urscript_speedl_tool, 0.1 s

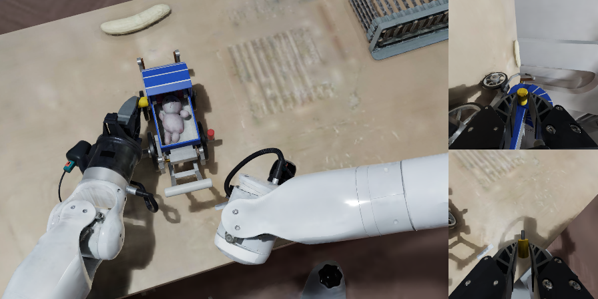R 92 930 252, 22 92 33, 91 -7 -42, 17. L -153 892 426, 21 23 95, -6 -97 25, 17. Camera 1003, 0 93 36, 100 0 0

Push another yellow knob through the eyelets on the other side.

speedl(in_tool([0.035, -0.026, -0.026, 0.07, 0.40, -0.62]), a=5) # right
rq_move(253) # right
speedl(in_tool([0.000, 0.000, 0.000, 0.00, 0.00, 0.00]), a=5) # left
rq_move(249) # left
